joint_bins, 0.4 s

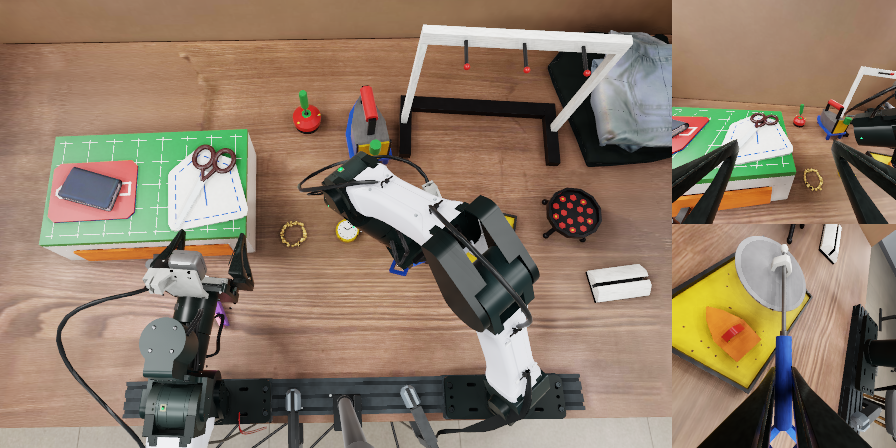R joints 40 124 86 -88 23 107, 246 -132 72, -17 -64 -75, -82 -32 47, 16. L joints -4 1 2 -4 5 -7, 241 224 195, 99 -13 -6, -12 -98 13, 95. Camera 25 35 903, 32 0 -95, -2 -100 0

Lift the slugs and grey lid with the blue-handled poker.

129 128 128 128 129 128 0 128 128 128 128 128 128 255
